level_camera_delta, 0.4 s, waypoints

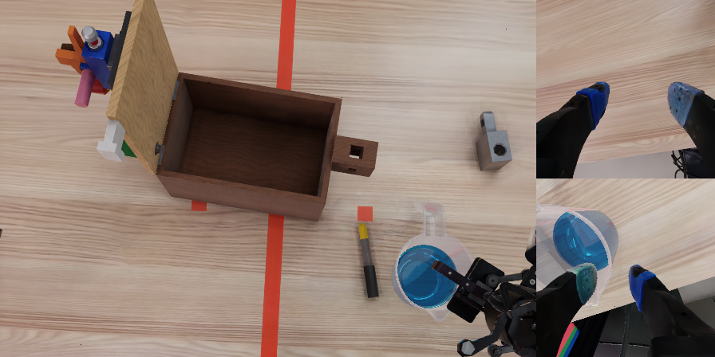R 232 721 44, -3 98 21, 84 14 -53, 27. L -313 616 152, 4 87 49, 94 13 -31, 48. Camera 819, 0 97 24, 100 0 0

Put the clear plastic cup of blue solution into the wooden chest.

R496529507501501500499 L500500500500500500501
